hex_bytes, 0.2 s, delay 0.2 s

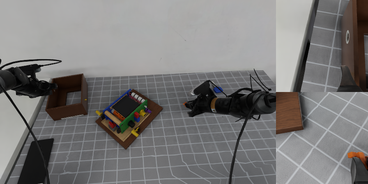R 204 543 398, -44 71 55, 79 2 61, 9. L -416 492 439, -10 87 49, 98 -1 21, 25. Camera 597, -2 75 66, 100 3 0

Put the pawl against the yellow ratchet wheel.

8616B085395A87490CFFF800800800800800800C1E
